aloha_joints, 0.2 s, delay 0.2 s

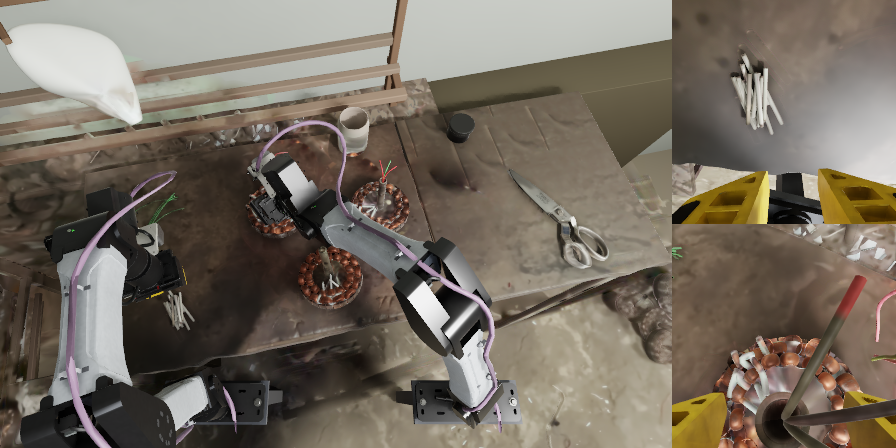R joints 44 121 91 -13 0 0, 413 146 115, 53 50 -68, 69 -73 0, 62. L joints 20 78 66 -78 0 -1, 203 324 149, 0 0 -100, 36 -93 0, 25. Camera 19 3 867, 39 0 -92, 0 -100 -1
[0.351, 1.363, 1.147, -1.359, 0.001, -0.023, 0.27, 0.768, 2.112, 1.588, -0.229, 0.005, 0.006, 0.65]

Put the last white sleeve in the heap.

[0.351, 1.363, 1.147, -1.359, 0.001, -0.023, 0.27, 0.768, 1.905, 1.507, -0.356, 0.006, 0.006, 0.74]
